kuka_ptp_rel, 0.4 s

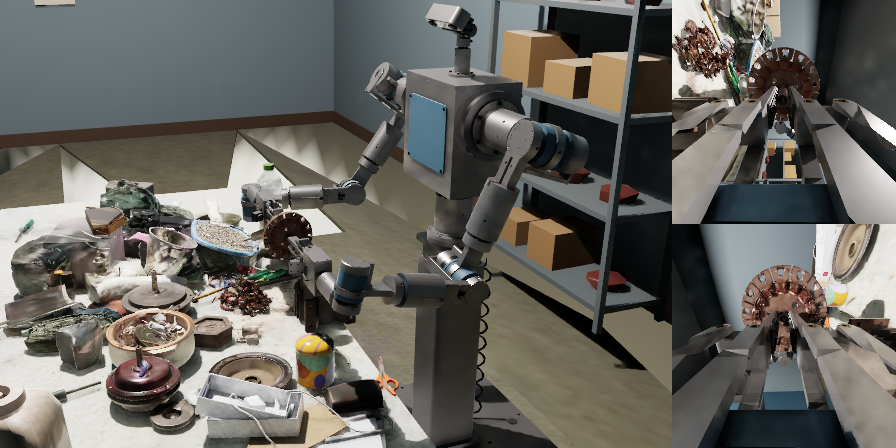R joints 126 -90 -75 -54 79 102 -1, 461 -25 243, 0 100 -2, 0 -2 -100, 13. L joints -108 -97 84 -85 -82 95 -12, 463 58 241, 1 -100 0, 0 0 100, 13. Camera 941 1680 909, -32 -88 -34, -94 34 0

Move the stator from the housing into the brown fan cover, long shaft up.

R: PTP_REL {A1 1.51, A2 5.31, A3 0.76, A4 -1.09, A5 0.62, A6 4.17, A7 -0.44}
R: GRIP(32.4)
L: PTP_REL {A1 -0.04, A2 1.98, A3 2.42, A4 -0.84, A5 0.09, A6 -1.21, A7 -1.66}
L: GRIP(0.0)
